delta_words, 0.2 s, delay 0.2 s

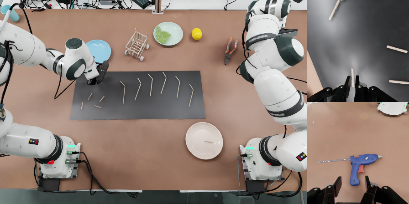R 697 924 625, 14 74 -66, -98 0 -21, 54. L -340 991 516, 0 100 0, -28 1 -96, 15. Camera 1017, 0 93 36, 100 0 0

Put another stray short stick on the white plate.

R tipaway 0 close 1 L down 12 away 2 tipnear 1 ccw 1 open 1
